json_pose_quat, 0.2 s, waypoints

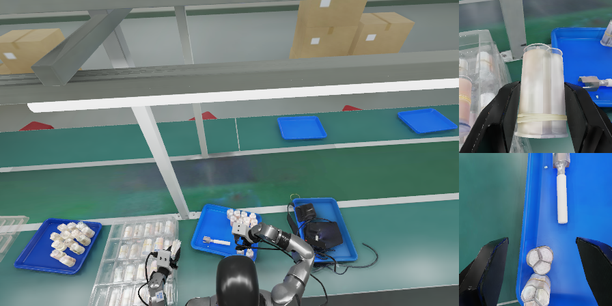R 260 -10 137, 3 62 -79, 97 -21 -13, 54. L 247 270 148, 91 -25 -34, -27 -96 -1, 35. Camera -73 20 1116, 67 -2 -74, -6 -100 -3
{"right": {"position": [0.260, -0.010, 0.137], "rotation": [0.250, -0.748, -0.578, -0.210], "gripper": 0.054}, "left": {"position": [0.247, 0.270, 0.148], "rotation": [0.074, 0.810, -0.116, 0.570], "gripper": 0.035}}

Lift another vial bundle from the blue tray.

{"right": {"position": [0.252, -0.024, 0.107], "rotation": [0.167, -0.742, -0.619, -0.196], "gripper": 0.055}, "left": {"position": [0.205, 0.338, 0.153], "rotation": [0.032, 0.871, -0.039, 0.489], "gripper": 0.020}}
